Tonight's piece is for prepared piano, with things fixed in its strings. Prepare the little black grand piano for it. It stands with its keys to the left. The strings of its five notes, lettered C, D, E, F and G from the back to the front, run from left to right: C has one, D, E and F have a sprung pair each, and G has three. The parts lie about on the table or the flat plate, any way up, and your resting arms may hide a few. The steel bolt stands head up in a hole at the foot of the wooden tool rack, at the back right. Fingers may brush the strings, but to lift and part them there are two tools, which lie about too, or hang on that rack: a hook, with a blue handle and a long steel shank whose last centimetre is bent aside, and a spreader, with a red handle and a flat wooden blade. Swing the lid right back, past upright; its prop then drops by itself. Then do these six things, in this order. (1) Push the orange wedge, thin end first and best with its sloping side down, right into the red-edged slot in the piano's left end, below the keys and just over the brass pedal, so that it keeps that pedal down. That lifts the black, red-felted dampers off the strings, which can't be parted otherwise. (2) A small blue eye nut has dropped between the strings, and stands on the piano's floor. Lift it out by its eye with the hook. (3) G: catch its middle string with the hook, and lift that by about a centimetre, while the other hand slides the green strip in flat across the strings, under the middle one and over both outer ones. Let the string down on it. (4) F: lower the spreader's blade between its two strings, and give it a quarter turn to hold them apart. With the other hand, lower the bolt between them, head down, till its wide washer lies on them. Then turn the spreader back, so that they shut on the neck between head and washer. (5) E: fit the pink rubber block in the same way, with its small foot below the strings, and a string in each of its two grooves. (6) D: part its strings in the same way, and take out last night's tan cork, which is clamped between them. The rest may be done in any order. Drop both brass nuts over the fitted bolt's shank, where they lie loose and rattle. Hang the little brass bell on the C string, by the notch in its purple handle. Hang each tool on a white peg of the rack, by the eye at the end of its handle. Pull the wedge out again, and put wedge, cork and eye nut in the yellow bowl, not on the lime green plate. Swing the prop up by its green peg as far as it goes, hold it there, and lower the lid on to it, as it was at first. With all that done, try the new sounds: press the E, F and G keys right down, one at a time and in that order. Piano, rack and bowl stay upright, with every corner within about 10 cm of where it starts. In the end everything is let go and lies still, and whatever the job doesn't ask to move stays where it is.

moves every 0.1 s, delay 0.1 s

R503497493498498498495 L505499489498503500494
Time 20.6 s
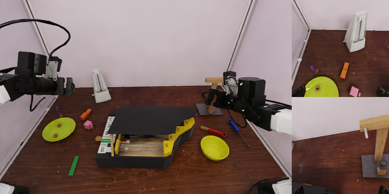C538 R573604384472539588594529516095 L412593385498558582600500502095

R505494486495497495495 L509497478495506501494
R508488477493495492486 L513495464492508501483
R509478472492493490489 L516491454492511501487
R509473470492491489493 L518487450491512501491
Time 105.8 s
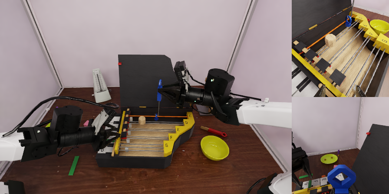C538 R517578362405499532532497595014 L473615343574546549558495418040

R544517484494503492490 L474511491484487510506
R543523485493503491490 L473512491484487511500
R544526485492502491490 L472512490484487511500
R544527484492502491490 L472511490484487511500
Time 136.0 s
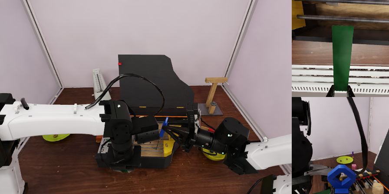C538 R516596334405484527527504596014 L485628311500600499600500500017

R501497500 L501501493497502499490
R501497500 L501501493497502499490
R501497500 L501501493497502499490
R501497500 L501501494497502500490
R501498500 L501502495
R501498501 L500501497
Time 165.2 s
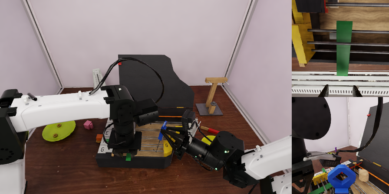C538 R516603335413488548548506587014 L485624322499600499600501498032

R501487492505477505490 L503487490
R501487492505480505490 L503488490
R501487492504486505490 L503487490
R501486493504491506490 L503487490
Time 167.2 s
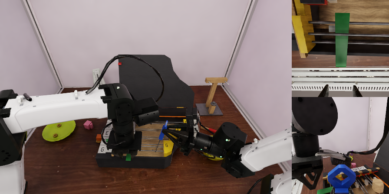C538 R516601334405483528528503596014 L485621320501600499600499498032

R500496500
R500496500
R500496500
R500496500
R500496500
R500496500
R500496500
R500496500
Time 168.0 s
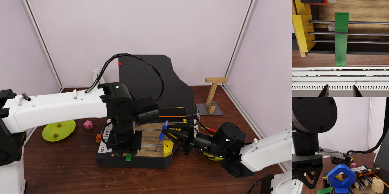C538 R516601334405483528528503596014 L486620320501600499600499498032

R500497500 L500502500
R500497500 L500502500
R500497500
R500497500 L500502500
R500497500 L500502500
R500497500 L500502501
L500502500
hold
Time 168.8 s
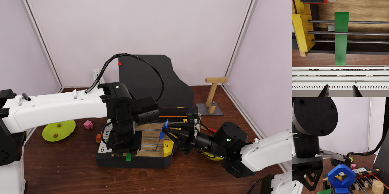C538 R516599334406482528528503596014 L486620320501600499600499498032

R499502501
R499503501
R499503501
R499503500
R500504500
R500503500
R499503500
R499504500
R500504500
R499504500
R499504500
R499504500
R499503500
R499504500
R499503500
R499503500
R499504500
R499504500
R499503500
R499503500
R499504500
R499503500
R499503500
R499504500
R499504500
R499503500
R499503500
R499503500
R500503500
R499504500
R500503500
R500503500
R499501499 L492498508503501500500
R499499498 L484495516507502499500
R499493498 L473492525512504497509
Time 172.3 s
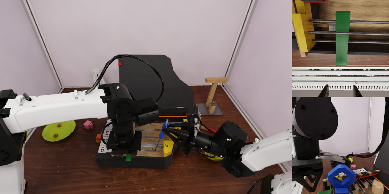C538 R516599334406482528528503596014 L482623319497600498600503497033

R500486499 L468482534518506493509
R500484499 L471474539522507490506
R499483500 L474472542524508489506
R499485501 L475478543525508490506
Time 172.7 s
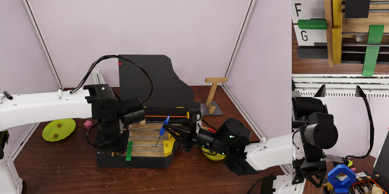C538 R517593333406479527528502596014 L472620325500600509600500494042

R498488501498500497490 L476484542524508492505
R508488510497505496490 L474487544525508492507
R517490520496511495490 L475485545526508491507
R522492525496514495490 L477485543525508491500
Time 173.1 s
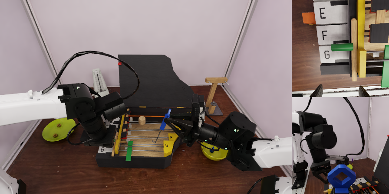C538 R518586334406479529529502596014 L461621333505597524599498488052

R527492531496517495490 L477487545526508491506
R528496533495519494490 L478489546527509491506
R527500533495519494490 L479491544526508492500
R529501533495519494490 L479492545527508492506
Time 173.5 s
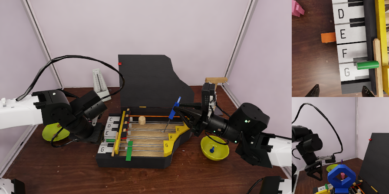C538 R528579342413480545545504589014 L449624342511591540598496482058

R530502534495519494490 L481492547528509492506
R530503534496519494490 L481494546528509492500
R530503533496520494490 L481495546528509492500
R530504531497519495490 L485494546529510491500
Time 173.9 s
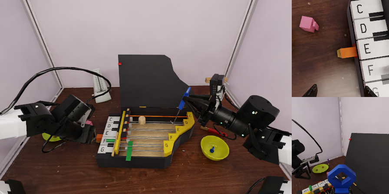C538 R535577350420484558558505581014 L439629349514584552598497478063

R531505532497519495490 L486494546529511491500
R533507532497520495490 L487494546529511491500
R533508532498520495490 L487492546530512491500
R532508530498519495490 L488491547531512491500
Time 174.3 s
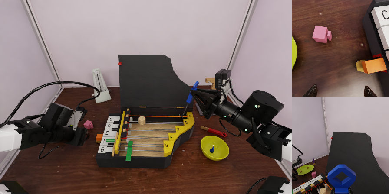C538 R545578360432488573573506569014 L428639358520574564596496474063

R524506522499514496490 L497483539527511492500
R525510524499515496490 L499484540527511493500
R527514527499517496490 L499486542528511494500
R530517529499518496490 L494491542527510494500
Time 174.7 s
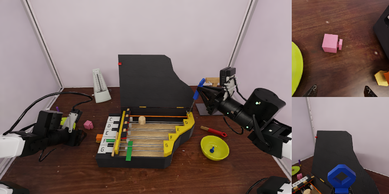C538 R552580367443491581581505558014 L423646364527566570595495469063

R533522532499519496490 L498489538523507496500
R534524531500519496490 L509476536523507497500
R534527529500519496490 L515469535522506497500
R534533528499519496490 L512470529519505498500
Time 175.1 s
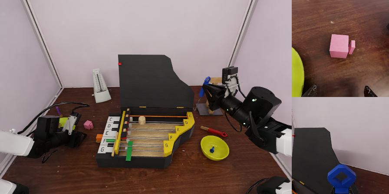C538 R560584375455493589589504545014 L421650369529561573594496466063

R534534527499519496490 L510471523516504498500
R534533526500519497490 L509469521515504498500
R535534525501519497490 L508469519514503498500
R535533524501519497490 L508471518513503498500
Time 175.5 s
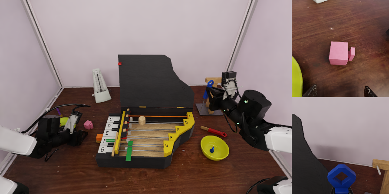C538 R568594383470498595595503530014 L422650371530559575594496465063

R535531522502518497490 L507472517513503499500
R534529522502518497490 L507472517513503499500
R533527520503517497490 L507473517512503499500
R530525517503516497490 L507473517512503499500
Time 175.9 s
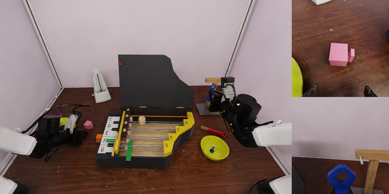C538 R577606392486500599599502514014 L422650371530559575594496465063

R525518512503513497490 L507473517512503499500
R518509511504510497490 L507473517512503499500
R513503512504507498490 L507473517512503498500
R510502514503505498490 L507473517512503498500
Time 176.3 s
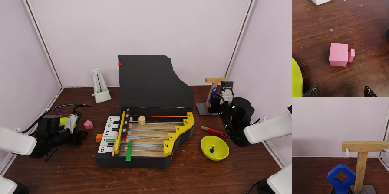C538 R581611396494500600600500506014 L422649371531558576593497465063

R509501515503505498490 L507474516511503498500
R508500513503504498490 L506476515510502499500
R506500509502503498490 L505477515510502499500
R506501508502503498490 L505477514510502499500
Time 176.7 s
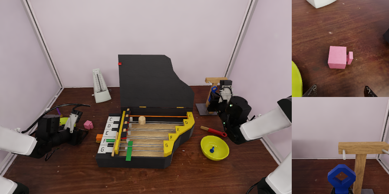C538 R582611400495499600600500505014 L423649371531557576593497464063

R505501508502502498490 L505478514510502499500
R504502510501502498490 L505478514510501499500
R504503509501502498490 L505478514510501499500
R503501506 L505479513509501499500
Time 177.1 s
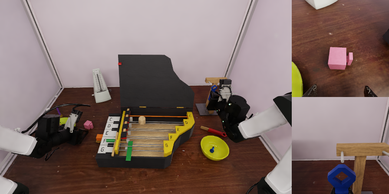C538 R582611402496498600600501504014 L423648372531556576593497464063

R503502504 L504479513509501499500
R503503502 L504479513509501499500
R503502502 L504480513509501499500
R503502502 L504480513509501499500
R503502502 L504480513509501499500
R503502501 L504480513508501499500
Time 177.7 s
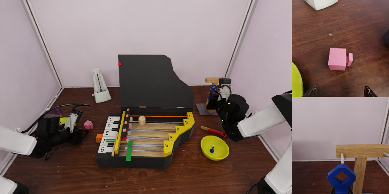C538 R582611403496498600600501504014 L423648372531556577593497464063

R503502501 L504480512508501499500
L504481512508501499500
L504483510507501499500
L504484509507501499500
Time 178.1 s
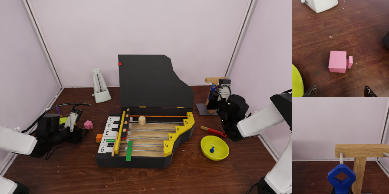C538 R582612403497498600600500503014 L423647373532555577593498464063

L504484509507501499500
L503485509507501499500
L503485509506501499500
L503486508506501500500
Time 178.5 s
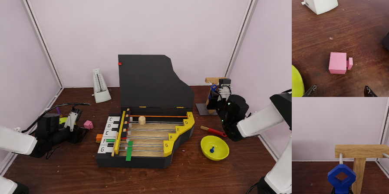C538 R583611403497498600600499503014 L423647373532554578593498464063

L503487508505501500500
L503487508505501500500
L503487508505501500500
L503487508505501499500
L503487507505501500500
L503488506505501499500
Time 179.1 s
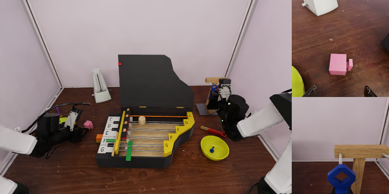C538 R583611403497497600600499503014 L423646374532553578593498463063

L503489505504501500500
L503489505504501499500
L503489505504501499500
L502489505504501499500
L502489505504501499500
L502490505504501499500
L503489505504501499500
L502489505504501499500
L502489505504501499500
L502489505504501499500
R499501502 L504493509504501500500
R499502504 L506497512504501500500
R498501507 L508503517504501500500
R498499509500499500490 L509509518
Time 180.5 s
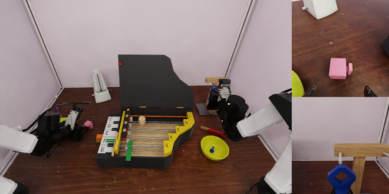C538 R583613404497499600600499503014 L425647376533553578593498462063

R498496510 L507510518
R498496508 L505502516503500500500
R498498506 L504498515504499500500
R497499505 L504498513504499500500
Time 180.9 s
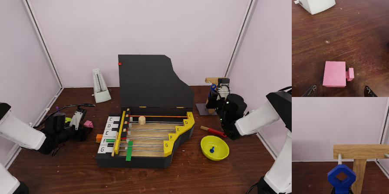C538 R583613406498498600600499502014 L426650379533553578592498462063

R497498505 L504502512503499500500
R497498505 L503505510
R497499505 L501502509
R497499504 L502500510503499500500
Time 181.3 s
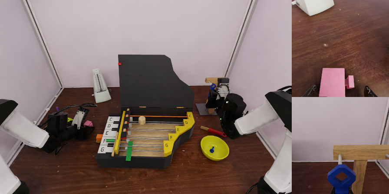C538 R583612406498498600600499502014 L427652381534553577592498461063

R497499503 L502500510503499500500
R497499502 L501501508
R497499502 L500500506
R497499502 L500500503
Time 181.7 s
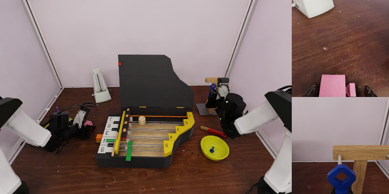C538 R583612407498498600600499502014 L428652383534552578592499461063

R497499502 L499500502
R497499502 L499500502
R497499502 L499500502
R497499502 L499500503
R498500502 L499500502
R498501501 L499500502
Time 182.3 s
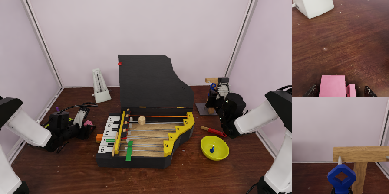C538 R583612407498497600600499502014 L428652383534552578592499461063

R498502500 L499500502
R498502500 L499500502
R498502500 L499500502
R498502500 L499500502
R498502500 L499500502
R498501500 L500500502
hold
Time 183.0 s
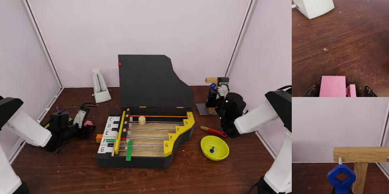C538 R583612407497498600600499502014 L428652383534551579592499461063

hold
hold
hold
hold
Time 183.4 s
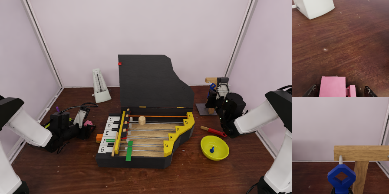C538 R583613407497498600600499503014 L428652383534551579592500461063

R499499501 L499500501500499499460
R500499502 L500500500500500499460
R500500507 L500493500500500500460
R500502511 L500485500500500500463
